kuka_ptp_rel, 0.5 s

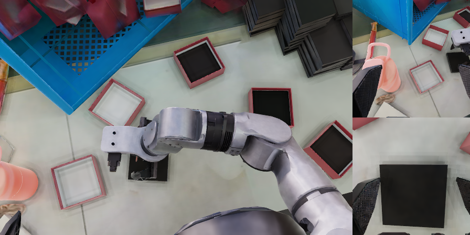R joints -70 -7 54 12 56 80 2, 231 88 35, 3 38 -93, 96 -28 -8, 82. L joints 35 63 101 -37 -58 85 -63, 163 281 265, 76 -30 -58, -35 -94 1, 82. Camera 111 34 714, 26 -6 -96, -23 -97 0

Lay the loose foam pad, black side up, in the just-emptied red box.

R: PTP_REL {A1 1.18, A2 0.33, A3 2.77, A4 3.36, A5 -1.47, A6 -4.53, A7 3.65}
R: GRIP(82.2)
